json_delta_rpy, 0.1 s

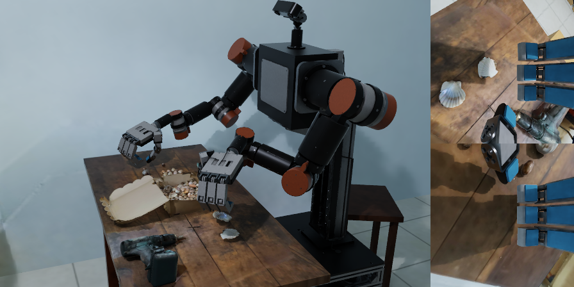R 558 -348 27, -3 -18 -98, -100 7 1, 11, tips -99 -72 132, -86 -91 121, -60 -105 115, -36 -122 113. L 480 343 138, -9 -8 -99, 21 97 -10, 15, tips -99 72 131, -88 97 123, -61 110 119, -34 124 112. Camera 948 1675 859, -32 -88 -34, -94 34 0

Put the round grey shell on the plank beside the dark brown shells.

{"right": {"position": {"x": 0.7, "y": 0.6, "z": -4.6}, "grip": 0.08}, "left": {"grip": 0.11}}
